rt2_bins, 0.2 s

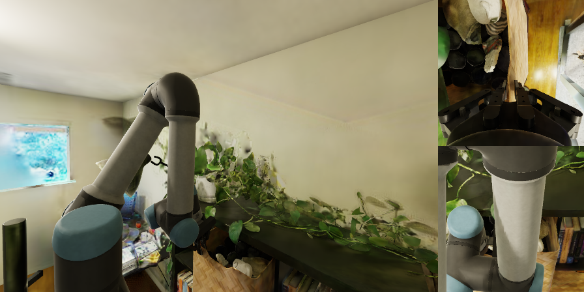R 394 88 -55, 31 -1 -95, -95 2 -31, 13. Camera -78 -440 413, 73 69 -5, 69 -72 3

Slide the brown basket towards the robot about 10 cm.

0 128 128 128 128 128 128 136
